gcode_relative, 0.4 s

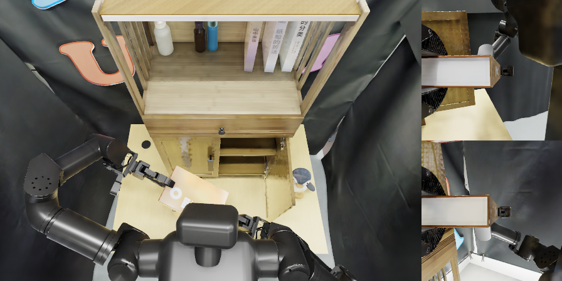R 192 -30 370, 36 87 34, -13 -31 94, 37. L 272 160 448, -35 -87 -34, 12 32 -94, 39. Camera -19 -11 1423, 45 1 -89, 1 -100 -1

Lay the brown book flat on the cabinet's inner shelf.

T1 G91 G1 X-0.9 Y1.7 Z0.2 A0.0 B0.0 C0.0 S0.0
T2 G91 G1 X-0.6 Y-0.8 Z1.1 A-0.2 B0.0 C0.2 S70.3
